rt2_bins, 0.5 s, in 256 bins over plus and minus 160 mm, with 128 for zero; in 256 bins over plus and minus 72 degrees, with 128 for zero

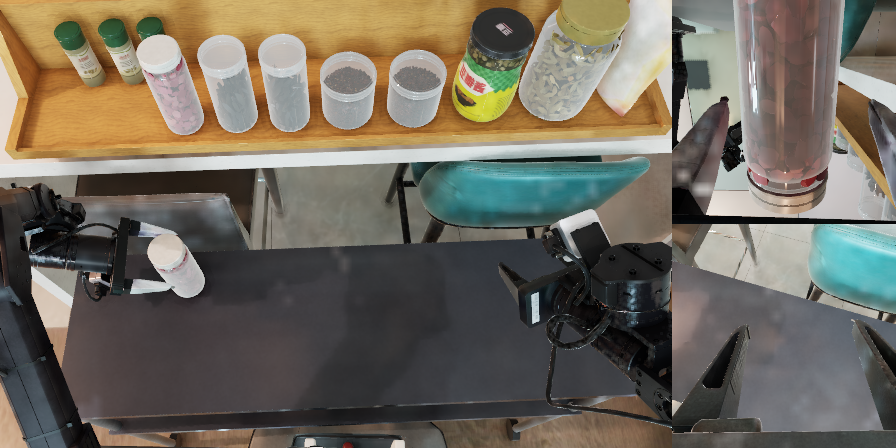R 278 -215 135, 75 32 -58, 39 -92 -1, 69. L 351 298 -57, 7 -91 -41, 100 7 1, 82. Camera 6 15 776, 45 1 -89, 2 -100 -1

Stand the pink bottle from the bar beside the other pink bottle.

0 128 128 128 128 128 128 80 129 125 127 128 128 130 214
